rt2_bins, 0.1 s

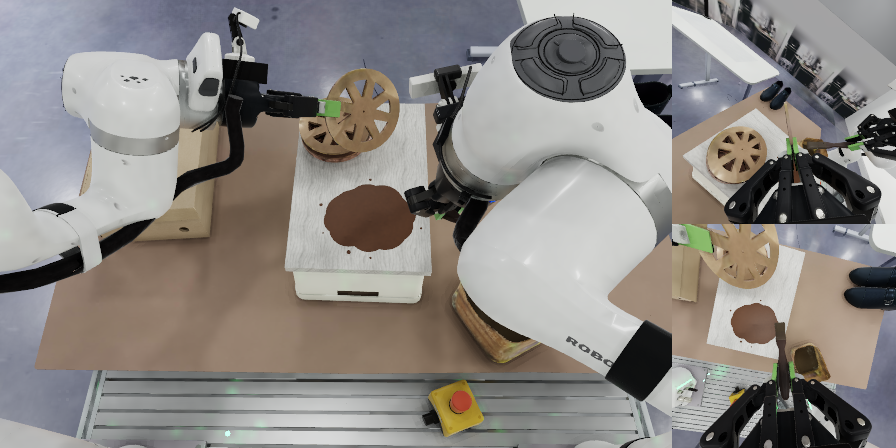R 312 -120 308, 24 5 -97, 27 -96 2, 20. L 486 34 306, 18 -91 -37, -67 -39 63, 6. Camera -11 0 869, 47 4 -88, 0 -100 -4

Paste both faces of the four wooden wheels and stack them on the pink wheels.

0 121 119 127 126 135 131 255 129 129 127 121 163 141 254
